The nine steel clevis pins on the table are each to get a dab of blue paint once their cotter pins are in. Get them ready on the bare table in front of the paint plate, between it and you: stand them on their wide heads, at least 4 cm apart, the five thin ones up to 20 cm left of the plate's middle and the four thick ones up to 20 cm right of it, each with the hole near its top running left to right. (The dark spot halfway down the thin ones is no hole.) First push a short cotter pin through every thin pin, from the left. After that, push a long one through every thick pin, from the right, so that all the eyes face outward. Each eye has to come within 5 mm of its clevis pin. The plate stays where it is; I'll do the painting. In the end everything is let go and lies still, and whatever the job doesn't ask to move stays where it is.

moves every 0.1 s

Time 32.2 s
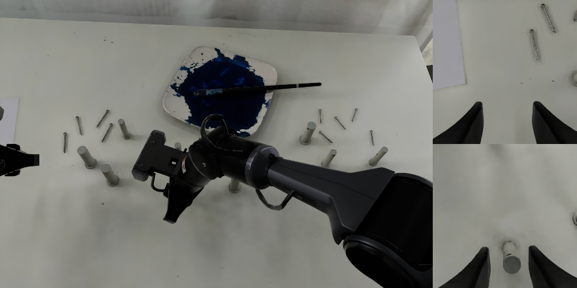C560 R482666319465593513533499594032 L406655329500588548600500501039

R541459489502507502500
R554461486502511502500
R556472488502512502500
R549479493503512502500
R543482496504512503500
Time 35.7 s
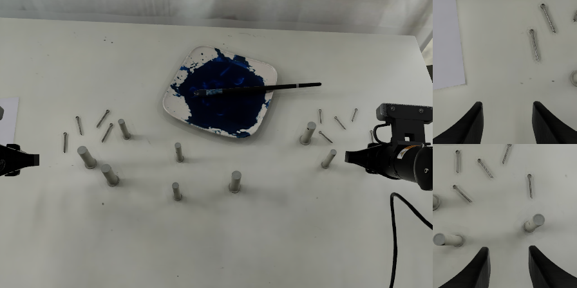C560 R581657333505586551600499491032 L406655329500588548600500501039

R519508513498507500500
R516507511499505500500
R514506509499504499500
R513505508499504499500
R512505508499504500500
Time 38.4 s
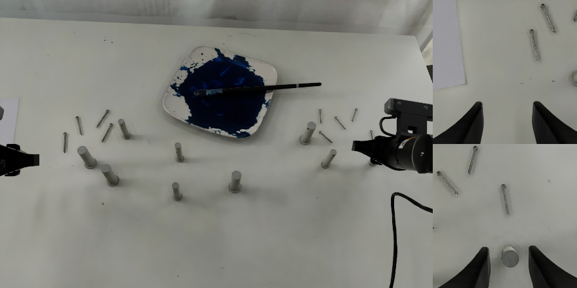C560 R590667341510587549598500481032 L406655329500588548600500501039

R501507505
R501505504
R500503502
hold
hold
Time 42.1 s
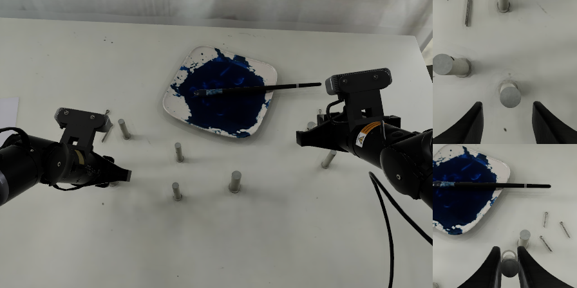C560 R548632338483569570598502522013 L446661326508593536598499481039

R461492496500490501490 L502500502
R456494495499488501490 L501500501
R465496496499491500490
R465501496499491500490
R461504496498491499490
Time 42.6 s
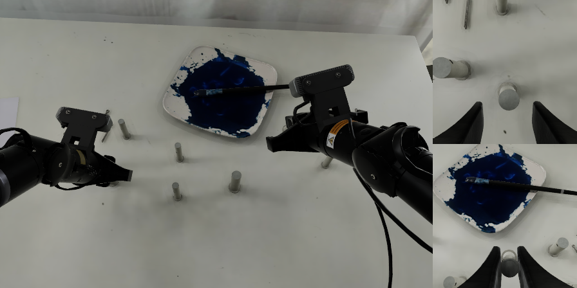C560 R533632337473570566594503535013 L446661326508593537598500480039

R456506495497490499490
R465503496498492499490
R467506496497492499490
R464511496496492498490
R459514495495491497490
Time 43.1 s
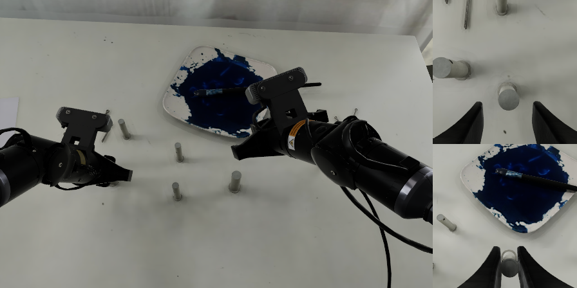C560 R518636335467574559589503546013 L446661326508593537598500480039

R467511495496493498490
R469514495497494498490
R467517495496494497490
R463521495495494496490
R471516496497495497490
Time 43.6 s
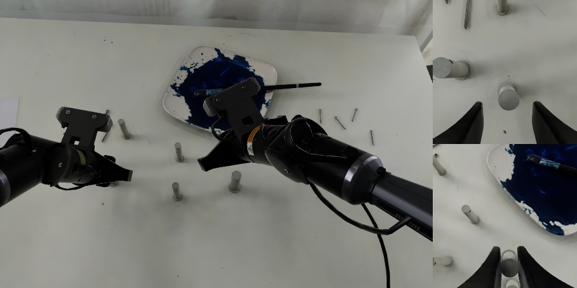C560 R505644334466579551584502554013 L446661326508593537598500480039

R474520496497496497490
R475525496496496496490
R473528496495495496490
R477522497496496496490
R484520497497497497490
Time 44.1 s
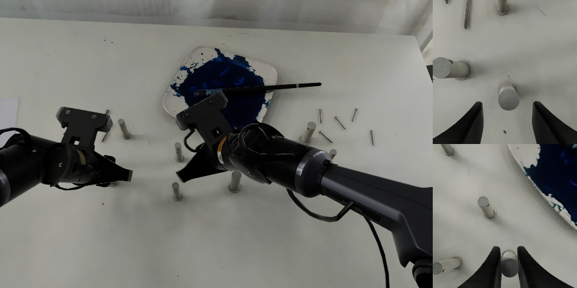C560 R496655333469584544582500558013 L446661326508593537598500480039

R488518497498498498490
R491517497498499498490
R491513498
R490509500500498500490
R490506500
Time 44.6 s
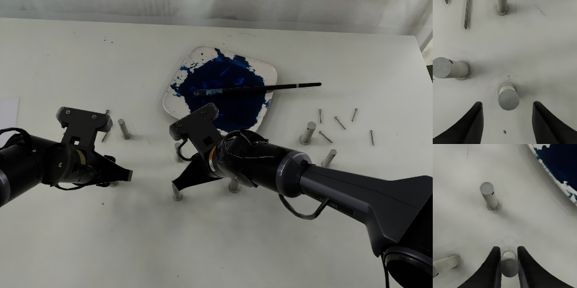C560 R495663332472587540581499558013 L446661326508593537598500480039

R491505500
R491504500500498501490
R491504500
R492505500
R493502499
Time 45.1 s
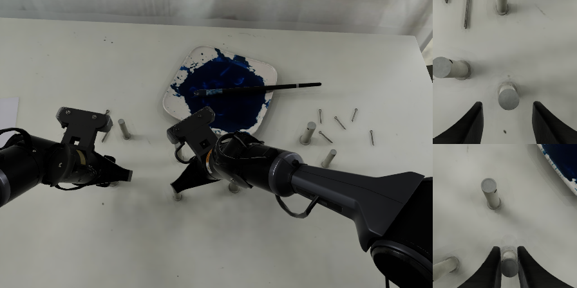C560 R494666332472588539581499559013 L446661326508593537598500480039

R493499499
R493497499
R494497499
R494497499
R495497500
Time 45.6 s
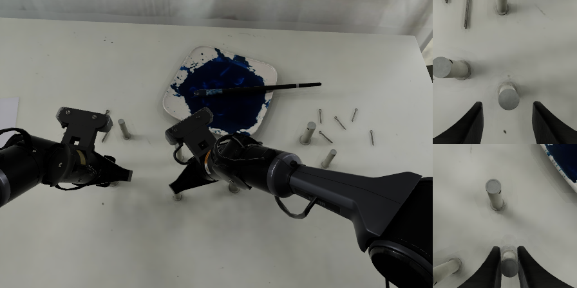C560 R493666332471587539580499560013 L446661326508593537598500480039

R496498500
R498498500
hold
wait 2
R500502500 L501507503
R500504500 L502512504
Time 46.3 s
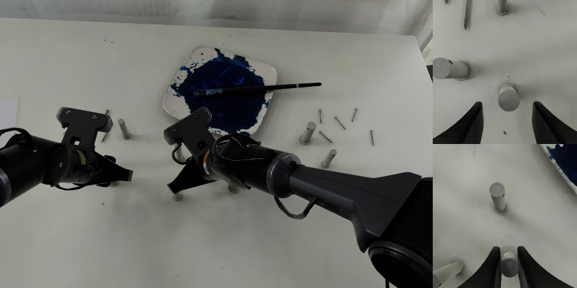C560 R492666332471587540580499560013 L447662327508593537598500480039

R500505500 L502514505
R501505499 L501511503
R501505499 L501509503
R502506499 L501509503
R502507499 L501510504
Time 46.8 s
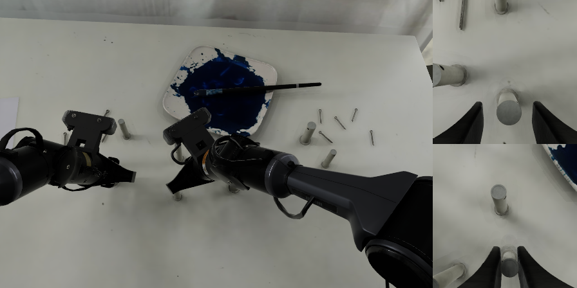C560 R491667332470587540580500560013 L447666328508593537598500480039

R503507499 L501510504
R503507498 L501509503
R503506498 L501507502
R504506498 L501504501
R504506498 L501502501
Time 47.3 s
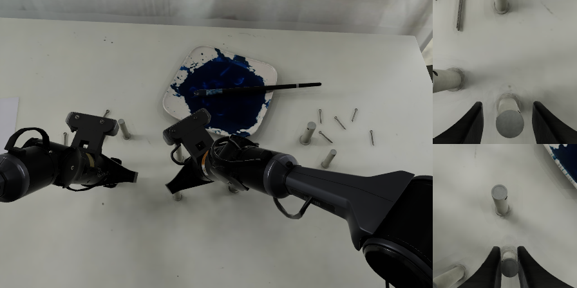C560 R491667332469586540580501560013 L447669329508593537598500480039

R504505498
R504505498
R503504499
R502502499
R501501500500500499521 L500500500500500500471
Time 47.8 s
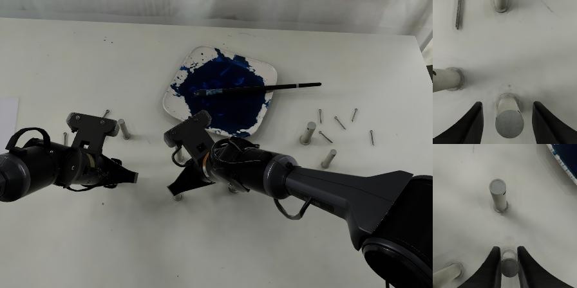C560 R492669332470587540580500560015 L447669329507593537598500480033

R501501500500500499521 L500500501500500500471
R501501499500500499515 L500500501500500500484
L500500500500500500492
L500500500500500500492
L500500500500500500492
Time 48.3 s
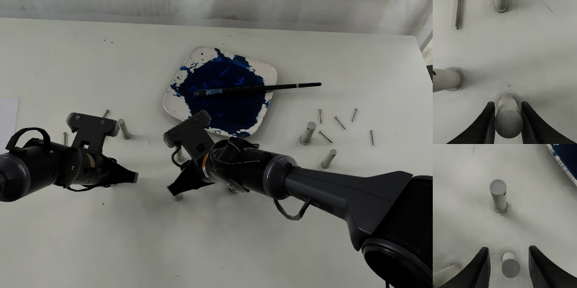C560 R492668332470587540580499560032 L447669329507593537598500480019

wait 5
R506482493500500501500 L511478498504502499490
R510464487501500502500 L521456496507505497490
R517446484504500505500 L534443492511508495490
R520437484506501508500 L541439490513511494490
R532442487506504508500 L547445487513512493490
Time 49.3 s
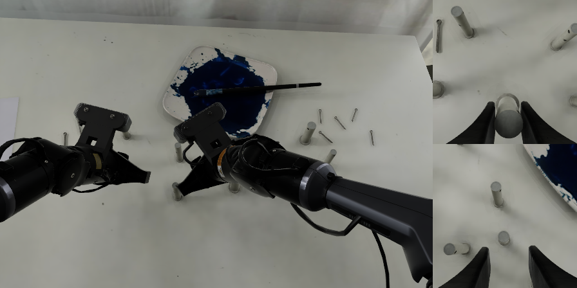C560 R498652327467583544580500560032 L459653326517588545595497470019

R543449491506506508500 L550448485512512492490
R547464497504508506500 L547460486508511493490
R546475501503509504500 L543470487505510495490
R544482503502510503500 L540477488503509496490
R531488502501507503500 L528483491502506498490
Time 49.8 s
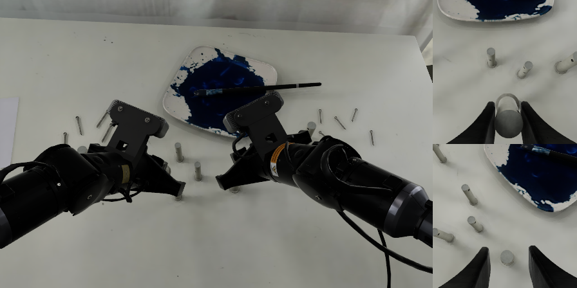C560 R515639325467578552586502551032 L478641320531582548589493454019

R531491503501508502500 L528491492500505499490
R535493505501509502500 L532499491498506501490
R543493506501512502500 L538504489497507502490
R532494505500509501500 L528502492498505501490
R532498505499510501500 L526507493498504502490
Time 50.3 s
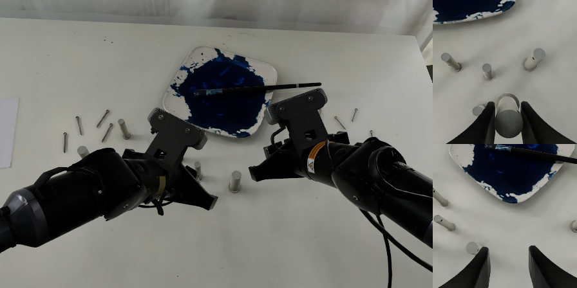C560 R529637326473578557592502540032 L491643315534584542584493447019

R535501506499511500500 L528513492497504504490
R542503508498513500500 L532518491496505505490
R531501506499510501500 L524512493497503504490
R531504507498510500500 L522514494497502504490
R533509508496511500500 L523518494497502505490
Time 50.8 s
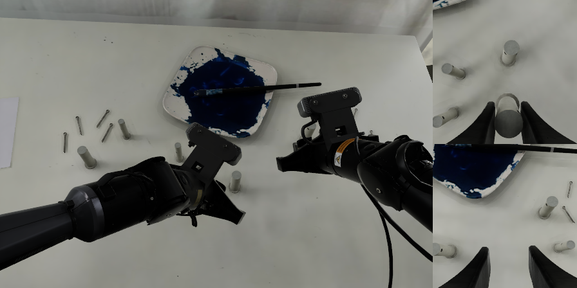C560 R543639329483580558597502526032 L502652312530589535582495442019

R538512510495513499500 L527523493497503506490
R528511507495510499500 L520516495498502504490
R525518508493509499500 L517518496498502504490
R526524510491509499500 L516522496498501504490
R528526512491510498500 L517525495499502504490
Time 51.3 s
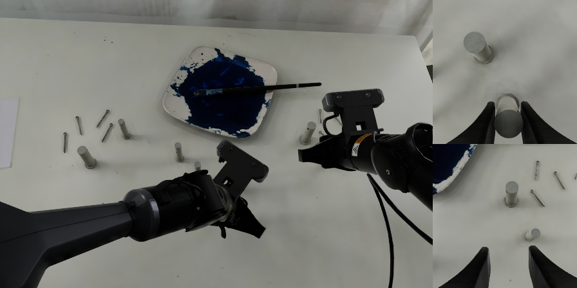C560 R554646331492585553599501513032 L509662309525592530580498440019

R520518510493508499500 L513517497
R513515510495506500500 L509505500
R510515511495504500500 L507496503
R508515510495503500500 L505492504
R506512510496503500500 L505492504
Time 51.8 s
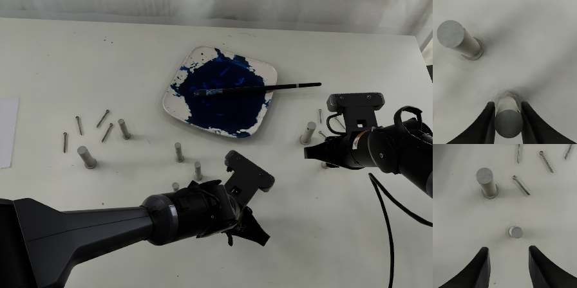C560 R561656334498591542600499505032 L511668307521593528579501439019

R504510508497503500500 L504493503
R504507508498503500500 L504493503
R504506507498502501500 L503494503
R505505507498502500500 L503494502
R505505507 L502496501
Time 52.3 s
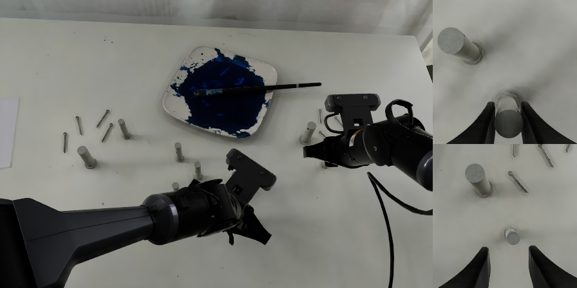C560 R562660335500592538600499504032 L512668308522593529579500439019

R504505506498502500500 L501497500
R503503506 L500498500
R502500505
R502498504
R502497504
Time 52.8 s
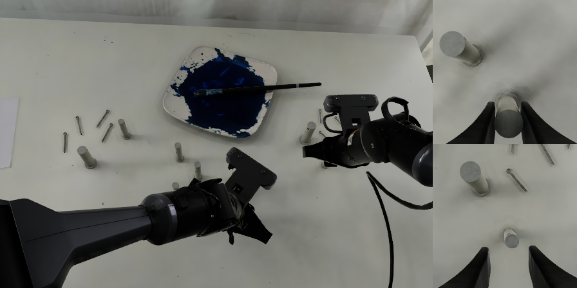C560 R562662336500593536600498503032 L513667308523593530579500439019

R502497504
R502497504
R501498503
R501499502
hold
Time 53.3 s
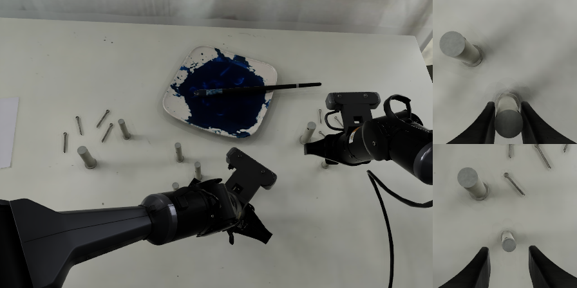C560 R563661337501593537600499502032 L513667308523593530579500439019

hold
hold
hold
R500507502 L500502500
R499512504 L500504500
R499514505 L500505500
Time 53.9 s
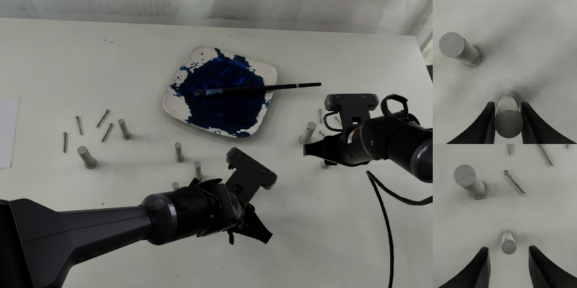C560 R563663337501593536600499502032 L513667308524592530579500439019

R499510505 L499505500
R500509504 L499506499
R500509503 L499507499
R501510503 L499508500
R501510503 L499508500
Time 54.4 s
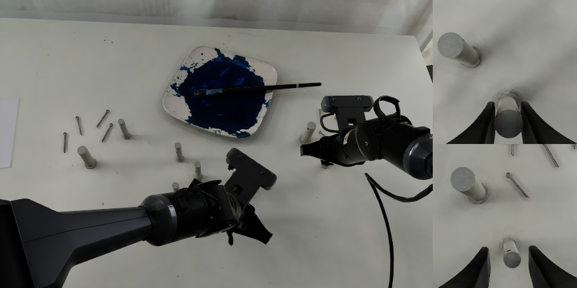C560 R562666339500593536600499502032 L513667308524592530579499439019

R501510503 L499509499
R501508502 L498508499
R501505501 L498507499
R501503500 L499506500
R501502500 L499506500
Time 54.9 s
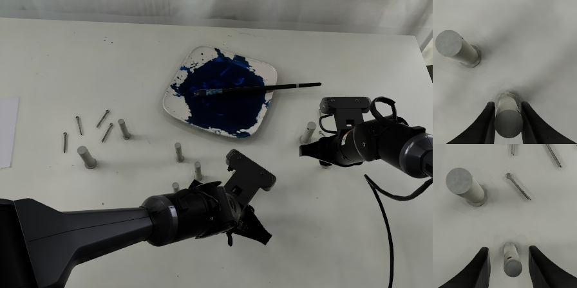C560 R562669340500593536600499502032 L513668308524592530579500439019

R501502500 L499505500
L499504500
L500502500
R500501500500500500474 L500502500499500501522
R500500500500500500474 L499502500499500501522
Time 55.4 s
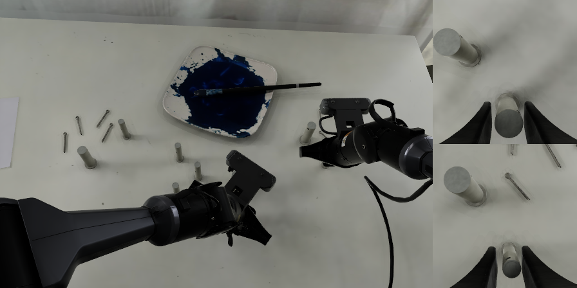C560 R563669340500593537600499502017 L513669308524592530579500439032

R500500500500500500487 L499502500499500501515
R500500500500500500494
R500500500500500500494
R500500500500500500494
hold
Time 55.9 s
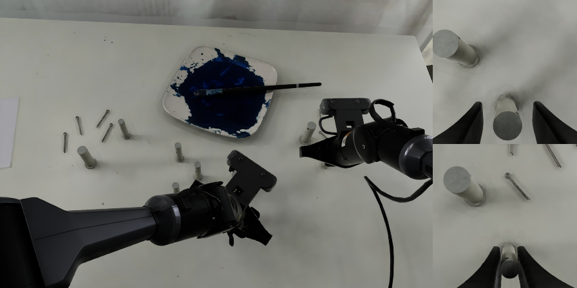C560 R563669340500593537600499502013 L513669308524592530579500438040

hold
hold
hold
hold
hold
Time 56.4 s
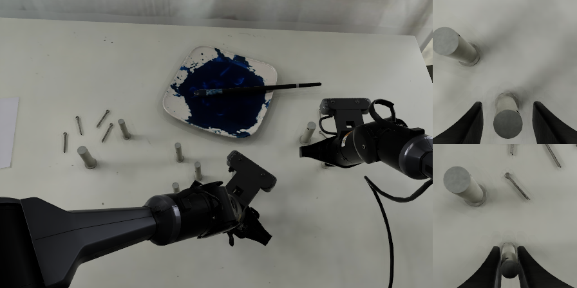C560 R563669340500593537600499502013 L513669308523593530579500439040

hold
R494478498504498501490 L496481495501500498500
R489455496508495502490 L493461489502500497500
R477442491511489502490 L484445488504500493500
R467441486512484502490 L477439488505501490500
R464455484510483502490 L469451494505499491500
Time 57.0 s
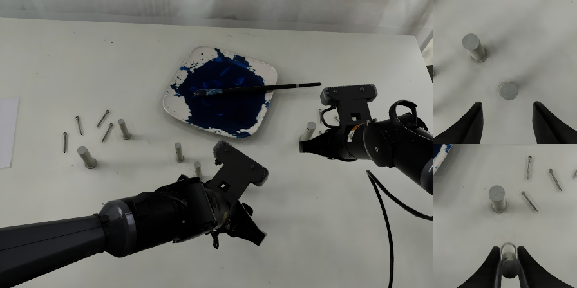C560 R556652338494587548599499513013 L508652305531589533579496438040

R466467484507484502490 L465463500505498493500
R468475484506485501490 L463471505505496494500
R477483488503489501490 L473482504503497496500
R477485488503489501490 L472486506503496496500
R474485487503487500490 L467488508503494496500
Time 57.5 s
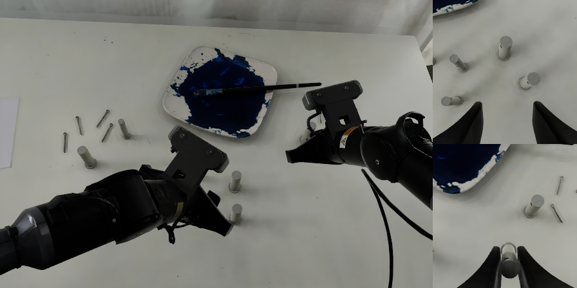C560 R546644333485584552595498530013 L495642306535585539581493442040

R470483485504485500490 L461486511504493496500
R477486488503489501490 L473489509504495496500
R477488488502489501490 L473491510504494497500
R473489487502487501490 L468492512504492497500
R469488485502485500490 L462492515505490496500
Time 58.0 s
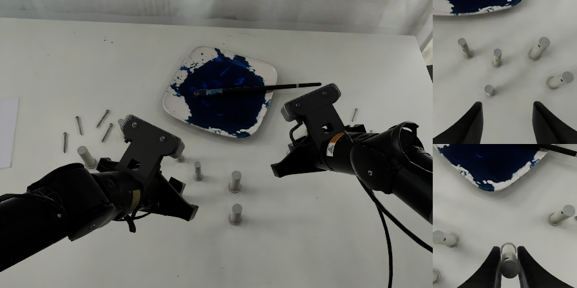C560 R537642329476583551589496546013 L481638311533583546587493451040

R476488489502489501490 L472494511504493497500
R475489489501489501490 L472496512504493498500
R472489488501487500490 L468497514504491498500
R467489486502485500490 L462498517504489498500
R475491490501488500490 L473498513504492498500
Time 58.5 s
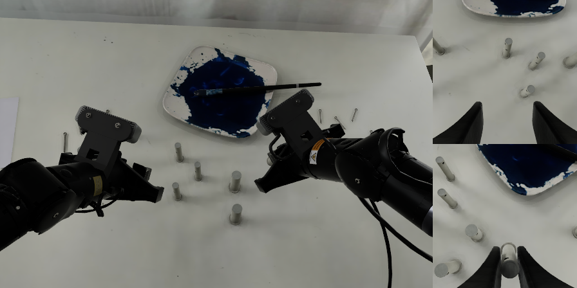C560 R527640324469582548579494561013 L467638316527581552593494463040

R475495490500488500490 L473500513503491499500
R472498488499487499490 L469502516502490500500
R467500486499485499490 L463504519501488501500
R474498489499488500490 L473503514502491500500
R475500489499488499490 L474508514500491501500
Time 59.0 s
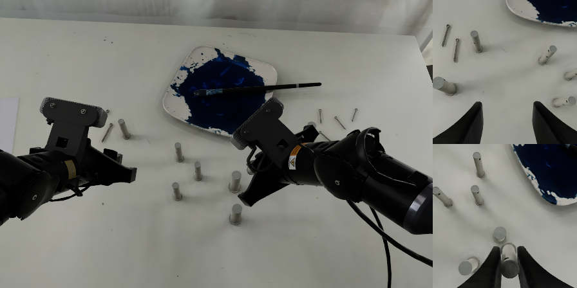C560 R519641321464583542569493572013 L455638322518581556597495476040

R472502487498487499490 L470512516498490501500
R468505485498485498490 L464515519497488502500
R474503488498489499490 L474511515498492501500
R474505488498489498490 L478514517497493501500
R472509487497488498490 L477518520496492502500
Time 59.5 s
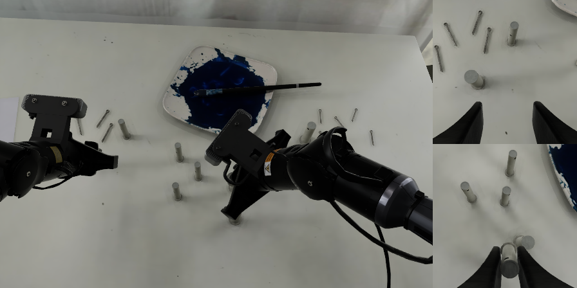C560 R509645316462586533555493583013 L443646327508585551599497490040

R468512485497486497490 L473523523494491502500
R476508488497489498490 L480516517496493501500
R476512488497490497490 L485520516495495501500
R475517487496489497490 L488527516494496501500
R473521486495488496490 L488531517492496501500
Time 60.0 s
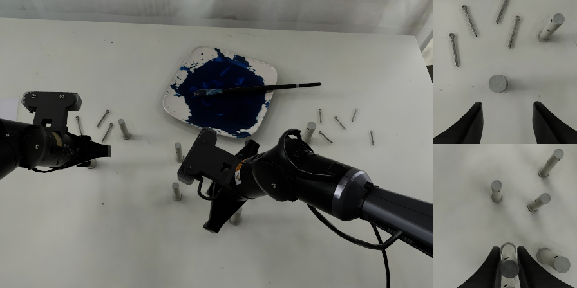C560 R500653312463590523542494591013 L435657333501591541600499499040

R477516488496490497490 L491525514494497501500
R482514491496493498490 L495512511
R486513492497495499490 L498503507
R489512493497496499490 L498499505
R489509494498496500490 L498499504
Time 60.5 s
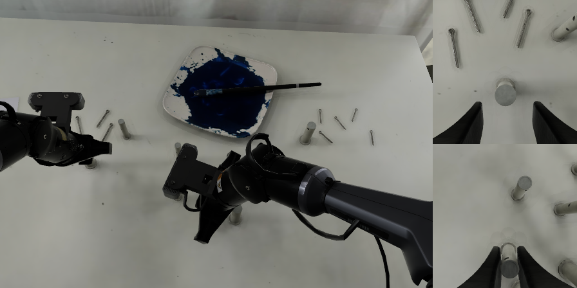C560 R496662309467593515534497594013 L434661335500593536600500501040

R489506496499497501490 L499499503
R489503498500498501490 L499499503
R489502498500498501490 L499499503
R489502498 L499499502
R489502499500498501490
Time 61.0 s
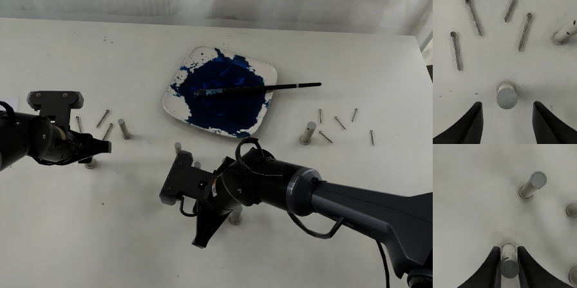C560 R495666308468594512532498595013 L434661336500593537600500501040

R490501499
R491498499
R491496499500498502490
R492494499500498503490
R492494499500499503490
